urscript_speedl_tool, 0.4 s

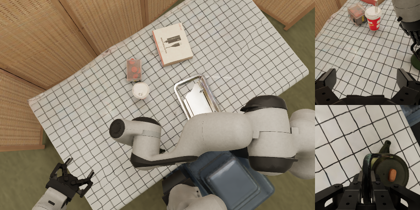R -34 1093 -12, 32 94 -15, 11 -19 -97, 8. L -287 893 -102, 30 70 65, 85 11 -51, 85. Camera 1198, 0 99 15, 100 0 0

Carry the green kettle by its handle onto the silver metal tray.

speedl(in_tool([0.014, 0.045, -0.034, 0.64, 0.01, 0.17]), a=5) # right
rq_move(255) # right
speedl(in_tool([0.000, 0.000, 0.000, 0.00, 0.00, 0.00]), a=5) # left
rq_move(0) # left
